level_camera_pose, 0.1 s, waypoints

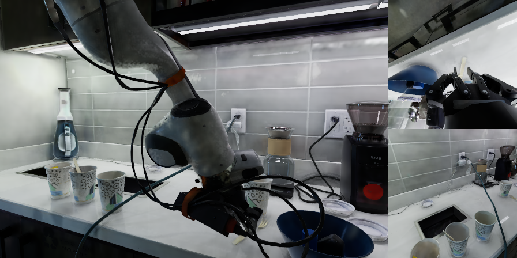R 121 295 503, 38 86 35, -69 1 73, 34. Camera 327, 0 10 99, 100 0 0
R530574376538586535431501573034

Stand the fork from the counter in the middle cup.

R528575375537586535430501571034
